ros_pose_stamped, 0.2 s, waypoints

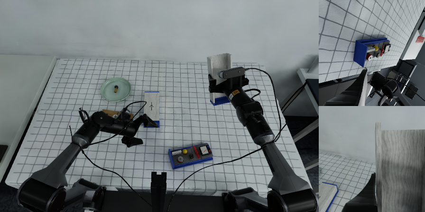R 404 -203 360, 94 20 -28, 24 -97 11, 82. L 210 79 209, 14 -75 -65, 39 -56 73, 99. Camera -133 21 928, 55 2 -83, 5 -100 1
right_pose: {position: {x: 0.4044, y: -0.2032, z: 0.3598}, orientation: {x: -0.788, y: -0.128, z: -0.601, w: 0.029}}
right_gripper: {position: 0.0818}
left_pose: {position: {x: 0.2103, y: 0.0789, z: 0.2085}, orientation: {x: 0.883, y: 0.210, z: -0.019, w: 0.419}}
left_gripper: {position: 0.0988}

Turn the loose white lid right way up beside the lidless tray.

right_pose: {position: {x: 0.3529, y: -0.1592, z: 0.3922}, orientation: {x: -0.672, y: -0.210, z: -0.708, w: 0.055}}
right_gripper: {position: 0.0714}
left_pose: {position: {x: 0.2201, y: 0.0539, z: 0.2254}, orientation: {x: 0.826, y: 0.295, z: -0.151, w: 0.456}}
left_gripper: {position: 0.0997}
